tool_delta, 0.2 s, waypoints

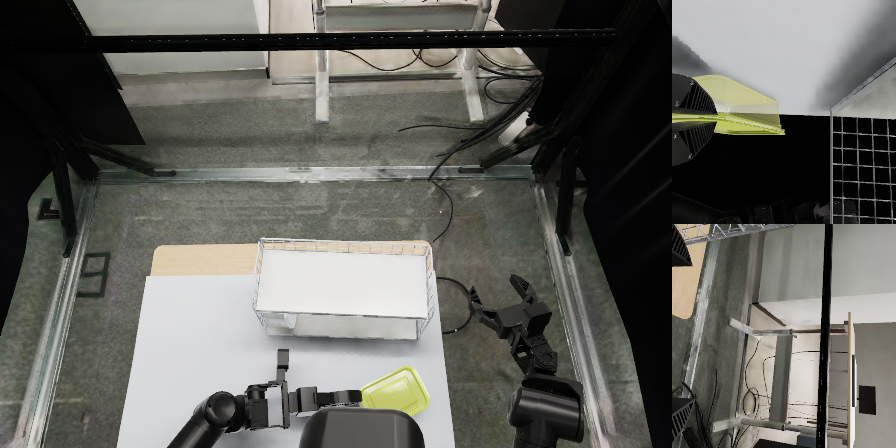R 344 1084 404, -27 26 93, 96 1 28, 94. L 36 1227 160, 98 17 11, 17 -98 2, 5. Camera 1275, -1 89 45, 100 1 0

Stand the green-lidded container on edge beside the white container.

L500500500500500500495
